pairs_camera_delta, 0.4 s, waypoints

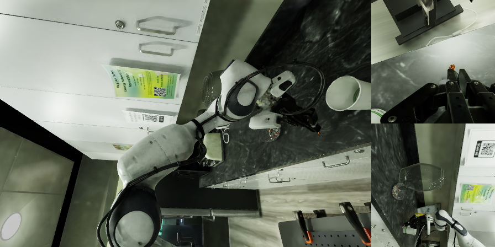R 416 15 578, 83 54 8, -14 6 99, 12. Camera 552, -99 -9 -13

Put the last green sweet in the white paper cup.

position x=-29 y=-21 z=-33 rotation rx=-20.5 ry=-7.0 rz=-10.0 grip=-12
